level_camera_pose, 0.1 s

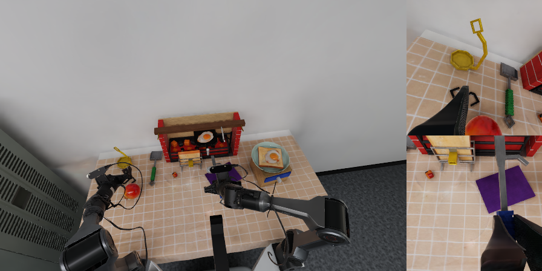R 44 749 376, -13 78 61, 98 2 19, 18. L -406 773 446, -5 50 86, 91 -32 25, 96. Camera 939, -2 76 65, 100 3 0
R511687344487578561598502519018 L399693362495550586591468525096

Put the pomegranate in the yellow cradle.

R511687344487578561598502519000 L402707349491565576598494517097
